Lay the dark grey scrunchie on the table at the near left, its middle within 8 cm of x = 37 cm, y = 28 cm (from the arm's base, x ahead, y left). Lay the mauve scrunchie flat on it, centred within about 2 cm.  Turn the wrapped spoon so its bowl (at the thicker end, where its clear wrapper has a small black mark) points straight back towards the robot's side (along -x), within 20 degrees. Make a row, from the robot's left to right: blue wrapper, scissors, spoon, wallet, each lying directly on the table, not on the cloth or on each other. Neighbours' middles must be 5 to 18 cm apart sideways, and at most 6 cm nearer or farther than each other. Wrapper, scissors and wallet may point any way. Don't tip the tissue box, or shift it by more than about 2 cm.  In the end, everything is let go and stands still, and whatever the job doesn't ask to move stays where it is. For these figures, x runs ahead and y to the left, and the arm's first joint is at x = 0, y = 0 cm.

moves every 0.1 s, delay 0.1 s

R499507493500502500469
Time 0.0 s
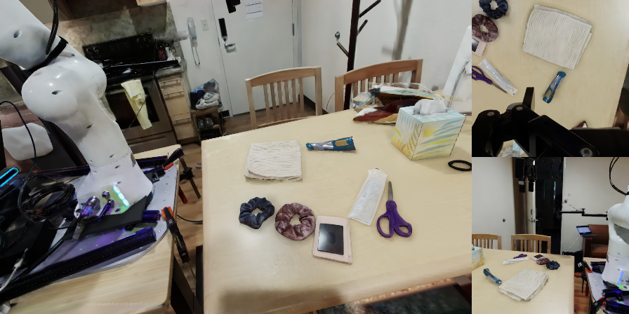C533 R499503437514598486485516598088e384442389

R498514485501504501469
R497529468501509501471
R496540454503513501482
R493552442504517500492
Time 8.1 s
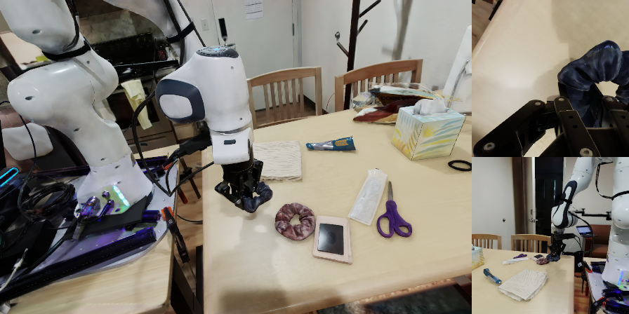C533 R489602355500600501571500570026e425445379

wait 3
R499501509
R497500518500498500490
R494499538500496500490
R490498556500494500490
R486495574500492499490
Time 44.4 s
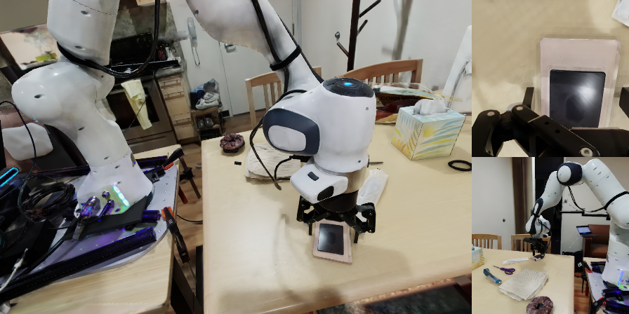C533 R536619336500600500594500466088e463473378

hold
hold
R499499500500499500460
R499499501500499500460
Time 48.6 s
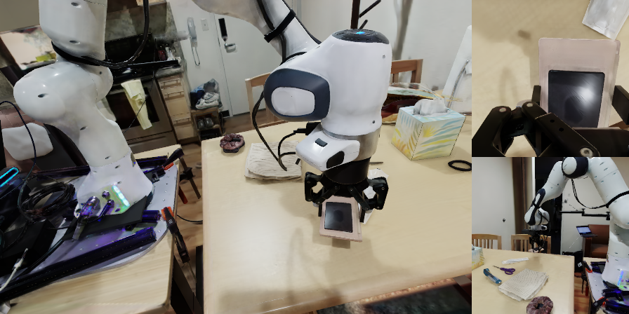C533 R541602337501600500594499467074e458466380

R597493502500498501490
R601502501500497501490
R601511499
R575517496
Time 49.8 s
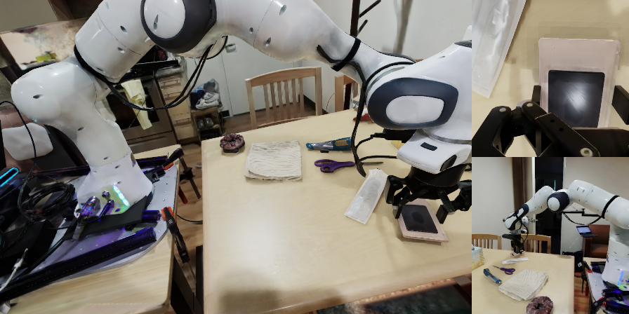C533 R582615339497600499596502471074e478504376

R511513499502500497490
R511511499502500497490
R511509499501500497490
R510508499501500497490
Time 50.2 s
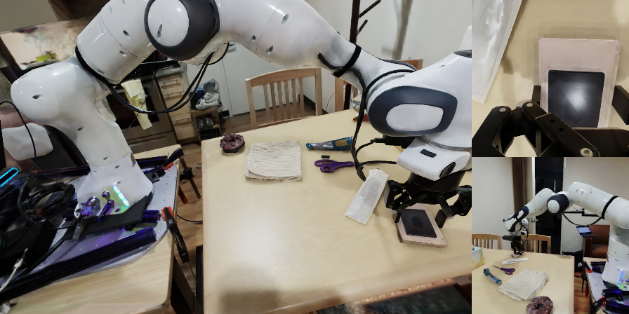C533 R582617339497600499596502471074e478507375

R509507499501500497490
R509506499502500497490
R509505499502500497490
R509505499502500497490
R509506499501500497514
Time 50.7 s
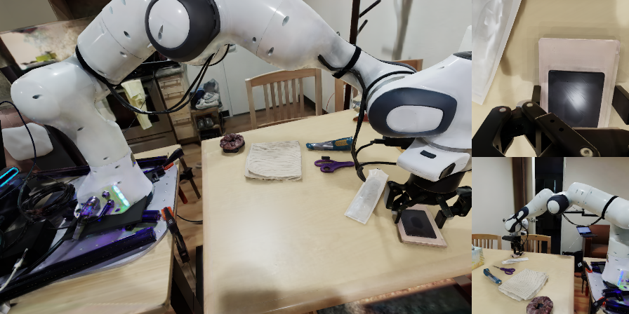C533 R583618340497600499596502471074e479508375

R507506498501500497514
R505505499501500498514
R503503500501500499508
R503501500
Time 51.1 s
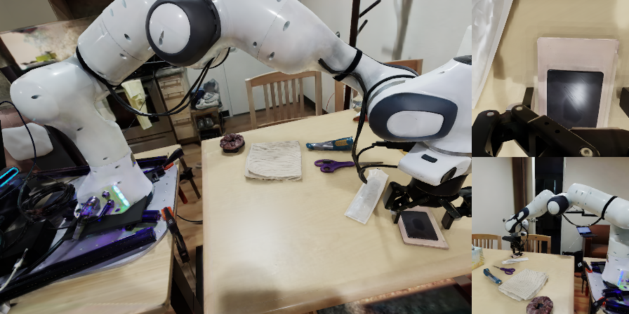C533 R584619339499600500596501471088e479509374

R502500501
hold
hold
R498493501
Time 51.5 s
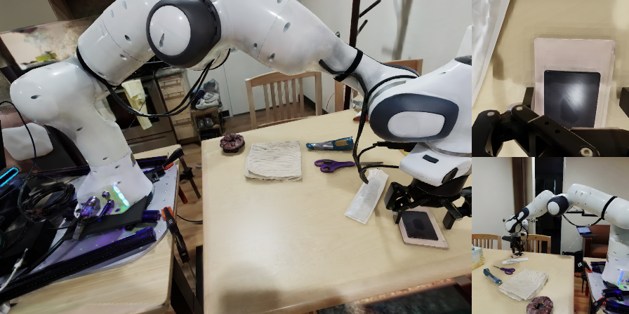C533 R585619339500600500596500471088e479509374

R496485501
R495466502500501500500
R494448503500502500500
R484436518500509501480
R470432534501516502480
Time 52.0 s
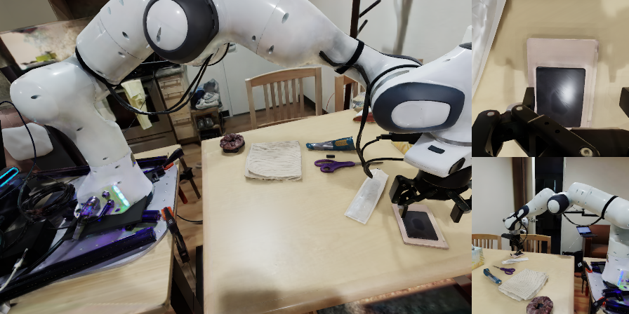C533 R588610339503600500595497469085e477503376

R455449555501522504482
R443468569501524505493
R441495567500523504500
R444514557500521503500
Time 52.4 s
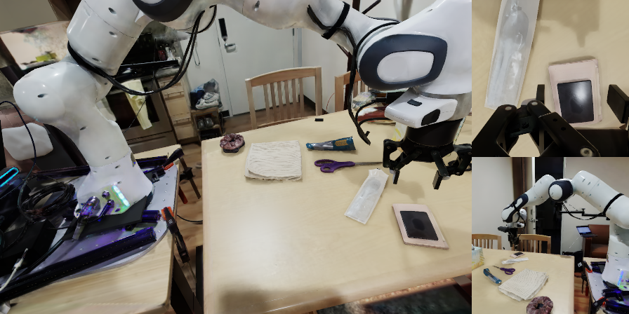C533 R583598354502600500588498453067e474490383

R454522535500516502500
R464522516500512501500
R474512502501508500500
R481502496501506500500
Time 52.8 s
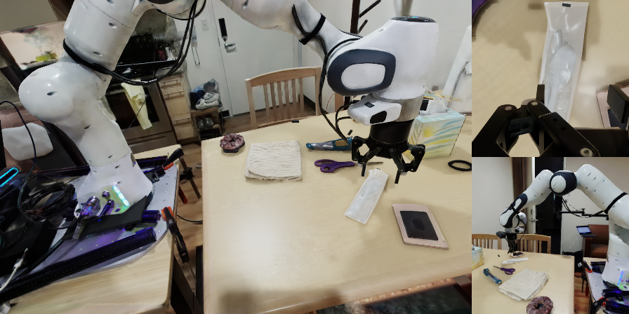C533 R573607366500600499581499442067e471484391

R485495497501505500500
R488493499501504500500
R488493501501503500500
R488493501501503500500
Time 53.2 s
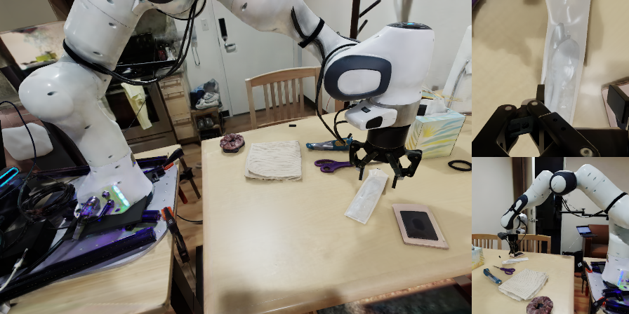C533 R573607365500600499580499440067e471483391

R488494501
R489497501
R491500501
R495502501
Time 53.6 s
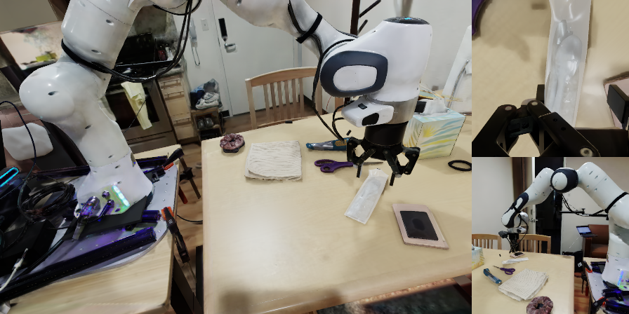C533 R571605365501600500579500439067e469481391

R498503500
R501502500
R502501499
R503501499
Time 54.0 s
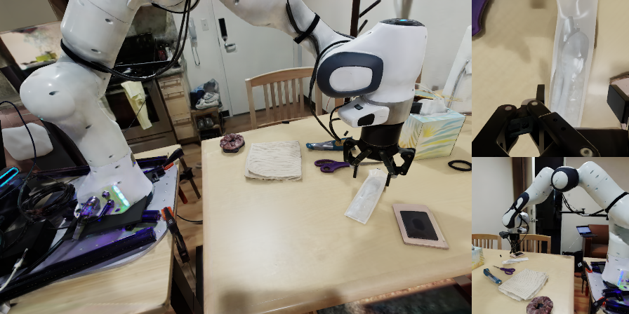C533 R569605366500600500579500438067e469481392

R503501499
R503501500
R503501500
R503501500
R503501500
R503501500
R502501500
R502502499
R501502499
R501502499
R500502499
hold
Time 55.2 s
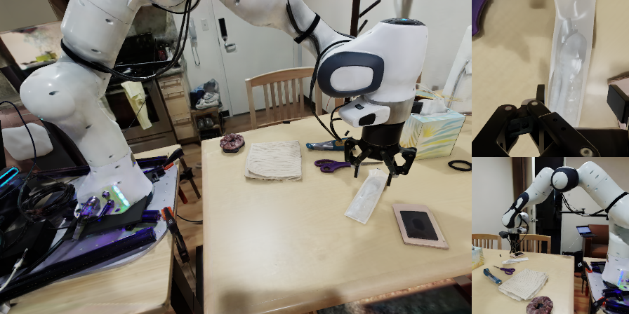C533 R570605366500600500579500438067e469481392

hold
hold
R501507499500503500500
R501514499500506500500
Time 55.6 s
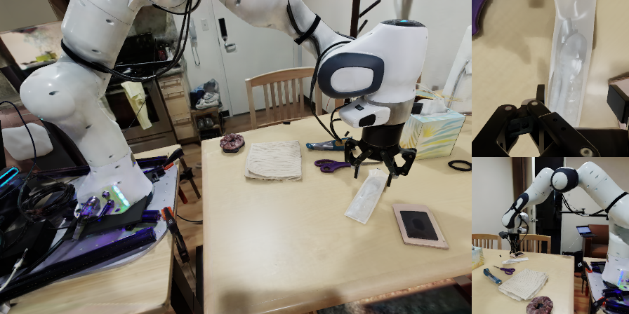C533 R570606366500600500579500438067e469481392

R502523499500506500500
R503529499500505500500
R503529499500503500500
R504526500
